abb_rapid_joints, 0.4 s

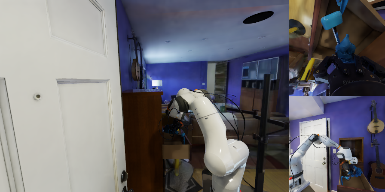R joints -35 32 -29 -103 41 142 -45, 608 370 -464, 15 28 -95, -74 67 8, 53. Camera -611 124 108, 89 43 -14, 43 -90 -4
MoveAbsJ [-34.8,32.1,-28.7,-103.2,41.3,142.1,-45.0], vmax, fine, tool0;
g_MoveTo 53.3;

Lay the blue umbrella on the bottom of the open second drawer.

MoveAbsJ [-39.7,41.3,-22.7,-99.9,48.0,147.5,-52.3], vmax, fine, tool0;
g_MoveTo 12.6;
